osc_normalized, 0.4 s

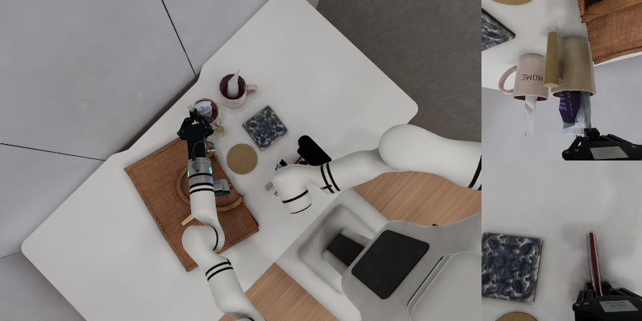R 278 -44 16, 1 -22 -98, -100 1 -1, 20. L 579 41 164, 75 -59 -30, 60 80 -6, 5. Camera 369 82 916, 5 -5 -100, -73 -69 0

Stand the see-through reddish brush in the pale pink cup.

[0.002, -0.001, -0.017, 0.000, 0.000, 0.000, 0.35, 0.004, 0.002, 0.004, -0.002, -0.003, 0.004, 1.00]
